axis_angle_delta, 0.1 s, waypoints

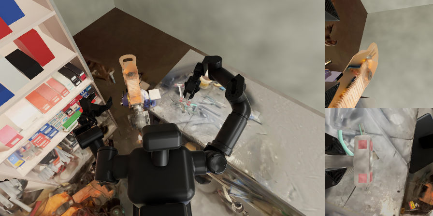R 500 -208 122, -10 16 -98, 49 87 9, 23. L 483 334 216, 93 -27 -26, -28 -96 -1, 103. Camera -160 1 1185, 48 -3 -88, -5 -100 0

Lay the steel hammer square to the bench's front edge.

right position: -0.7 -1.1 1.7; rotation: 0.06 -0.53 -0.84 0.4; gripper: 0.0
